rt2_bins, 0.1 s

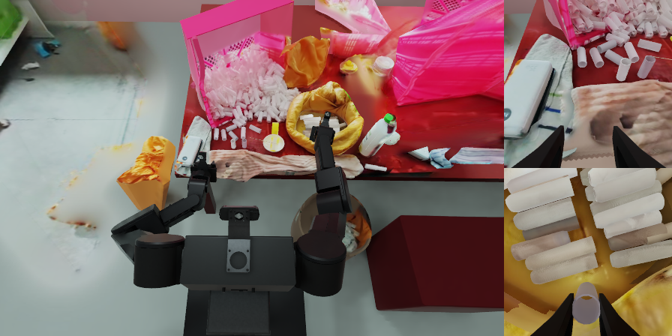R 649 -342 65, 48 -13 -87, -26 -97 0, 20. L 465 160 129, 88 -8 -47, -9 -100 0, 40. Camera -144 -30 1198, 48 0 -88, 2 -100 0

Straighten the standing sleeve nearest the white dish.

0 128 128 128 128 128 128 236 128 128 128 128 128 128 152
